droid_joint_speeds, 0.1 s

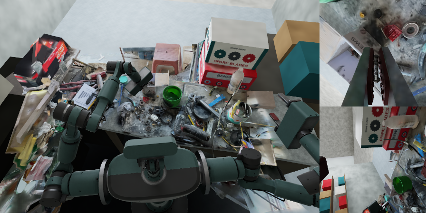R joints 142 31 112 121 117 -77 -51, 179 -490 387, 94 -1 -35, -35 -1 -94, 86. L joints -69 117 82 -71 -29 -64 -51, 496 22 145, 28 -19 -94, -56 76 -32, 4. Camera -129 -20 983, 51 -3 -86, -9 -100 -2

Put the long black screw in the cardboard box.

[0.00, 0.00, 0.00, 0.00, 0.00, 0.00, 0.00, 0.00, 0.61, 0.03, 0.28, 0.49, -0.15, 0.47, -0.06, 1.00]
